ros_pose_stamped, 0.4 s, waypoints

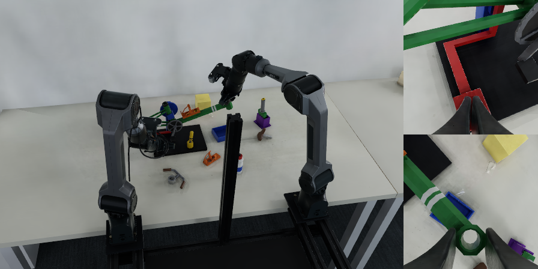R 410 -108 188, 36 11 -93, 73 -65 21, 26. L 344 172 52, 65 -22 -73, -33 -94 0, 0. Camera -688 184 1000, 74 -13 -66, -16 -99 2
right_pose: {position: {x: 0.4099, y: -0.1082, z: 0.1877}, orientation: {x: 0.888, y: 0.417, z: 0.190, w: 0.026}}
right_gripper: {position: 0.0259}
left_pose: {position: {x: 0.3437, y: 0.1722, z: 0.0518}, orientation: {x: 0.916, y: -0.155, z: 0.364, w: 0.061}}
left_gripper: {position: 0.0000}

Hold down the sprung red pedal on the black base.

right_pose: {position: {x: 0.4100, y: -0.1068, z: 0.1920}, orientation: {x: 0.886, y: 0.421, z: 0.193, w: 0.031}}
right_gripper: {position: 0.0000}
left_pose: {position: {x: 0.3396, y: 0.1727, z: 0.0427}, orientation: {x: 0.920, y: -0.159, z: 0.353, w: 0.060}}
